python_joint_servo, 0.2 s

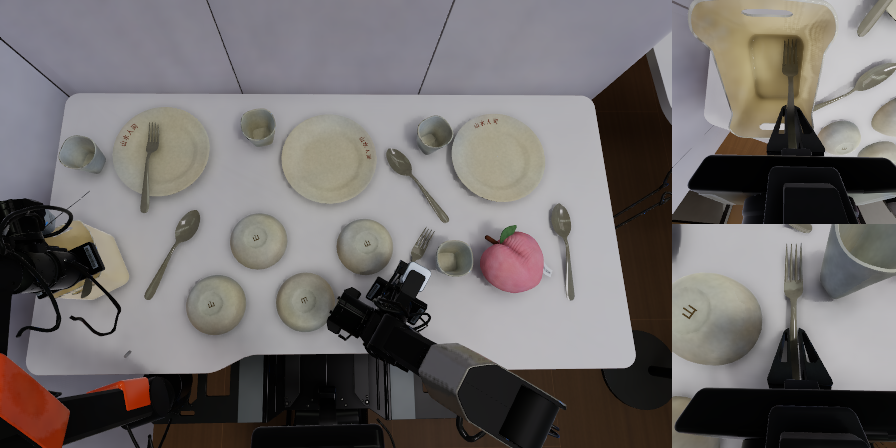R joints 60 109 -52 30 -42 88, 234 -158 15, 62 -34 -71, -49 -87 -1, 10. L joints 19 95 -77 64 3 -8, 235 422 101, 12 6 -99, 46 -89 0, 11. Camera 152 -2 850, 23 -2 -97, 1 -100 2
right.servo_j([1.046, 1.904, -0.910, 0.532, -0.739, 1.540])
right.gripper.move(0.010)
left.servo_j([0.337, 1.657, -1.349, 1.111, 0.048, -0.145])
left.gripper.move(0.011)

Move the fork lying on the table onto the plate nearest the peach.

right.servo_j([1.041, 1.885, -0.941, 0.582, -0.734, 1.534])
right.gripper.move(0.000)
left.servo_j([0.333, 1.621, -1.418, 1.179, 0.049, -0.147])
left.gripper.move(0.000)
